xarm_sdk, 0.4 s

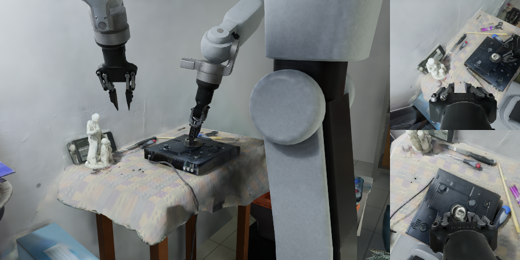R 353 -41 54, 23 10 -97, 42 -91 0, 45. L 399 182 190, 27 -32 -91, -76 -65 0, 28. Camera -238 682 352, 60 -75 -27, -78 -63 0
right.set_servo_cartesian([353.4, -41.4, 54.5, 179.8, -14.4, 25.2])
right.set_gripper_position(374)
left.set_servo_cartesian([399.0, 182.3, 189.8, -180.0, -24.8, -49.6])
left.set_gripper_position(230)

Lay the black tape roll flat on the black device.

right.set_servo_cartesian([352.9, -40.4, 50.7, 179.8, -14.5, 25.2])
right.set_gripper_position(260)
left.set_servo_cartesian([398.9, 182.3, 189.7, -179.9, -24.9, -49.7])
left.set_gripper_position(236)
